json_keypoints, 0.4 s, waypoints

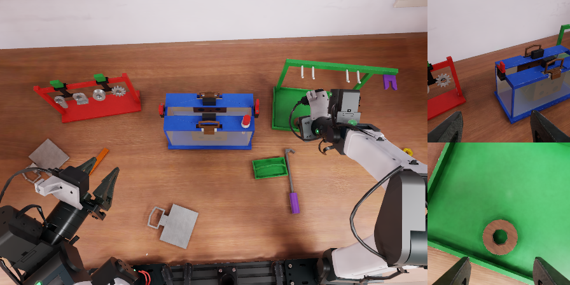R 405 -258 51, 52 11 -84, 20 -98 -1, 44. L 232 251 249, 88 -43 -20, -44 -90 -2, 50. Camera 72 27 797, 35 -1 -94, -4 -100 0
{"right": {"points": [342.0, -271.0, 152.7, 398.5, -226.3, 51.5, 411.2, -289.3, 51.1]}, "left": {"points": [126.1, 302.1, 273.7, 216.6, 219.6, 248.9, 247.2, 282.2, 250.0]}}

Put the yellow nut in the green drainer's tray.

{"right": {"points": [309.1, -418.7, 208.3, 347.2, -376.7, 97.6, 362.9, -440.2, 98.2]}, "left": {"points": [126.1, 302.1, 273.8, 216.7, 219.6, 248.9, 247.2, 282.3, 250.0]}}
